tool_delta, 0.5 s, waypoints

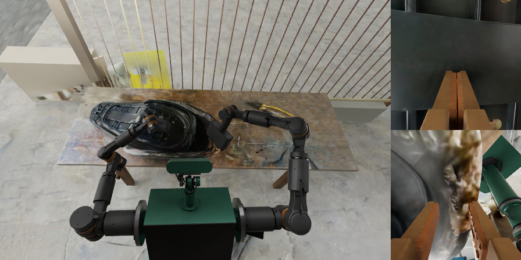R 120 1062 548, -28 92 -27, 56 -7 -82, 22. L -182 1085 695, 10 94 33, 96 0 -27, 0. Camera 1196, 2 85 53, 100 -2 0

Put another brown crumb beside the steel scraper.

R500500513499500500495 L500500500500500500500
